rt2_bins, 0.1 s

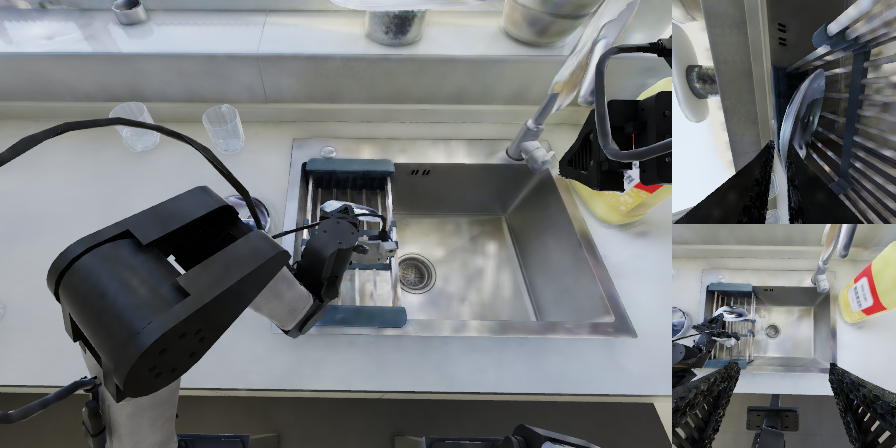R 270 -270 311, 49 1 -87, 0 -100 -1, 94. L 403 -14 29, 92 -21 -32, -31 7 -95, 15. Camera 55 1 548, 52 1 -85, 1 -100 0

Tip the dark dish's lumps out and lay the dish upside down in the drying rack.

0 128 128 128 128 128 128 0 127 129 123 129 132 129 214
